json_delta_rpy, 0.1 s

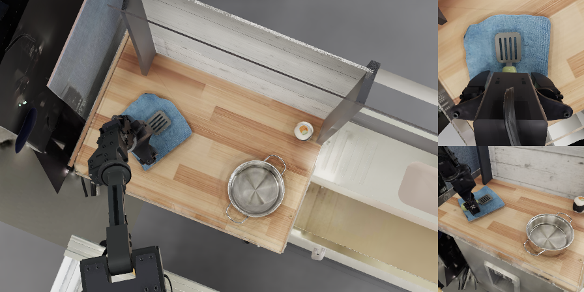R 276 145 18, 19 -7 -98, -48 -88 -3, 56. Camera 162 -45 1351, 12 4 -99, 39 -92 0

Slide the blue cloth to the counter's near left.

{"arm": {"position": {"x": -4.2, "y": -0.4, "z": 0.1}, "rotation": {"roll": 0.0, "pitch": -0.2, "yaw": 0.2}}}
